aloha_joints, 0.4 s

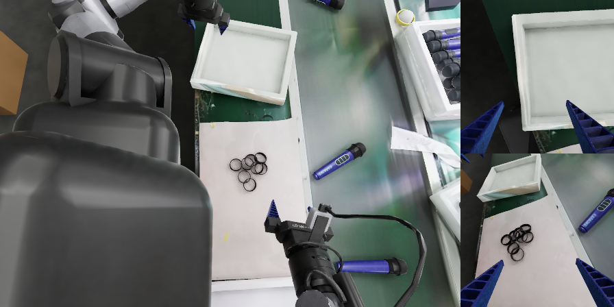R joints -31 -20 20 -103 -68 82 -125, 328 55 167, -2 81 -59, 96 -15 -24, 103. L joints 36 50 51 -103 60 90 44, 94 630 159, 8 22 -97, 96 -26 2, 91. Camera 163 0 874, 0 27 -96, 100 -1 0
[0.629, 0.867, 0.885, -1.799, 1.053, 1.564, 0.759, 0.88, -0.533, -0.348, 0.347, -1.795, -1.196, 1.430, -2.178, 1.00]

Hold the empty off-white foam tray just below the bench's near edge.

[0.633, 0.875, 0.892, -1.749, 1.057, 1.566, 0.768, 0.87, -0.566, -0.365, 0.396, -1.763, -1.229, 1.396, -2.187, 1.00]
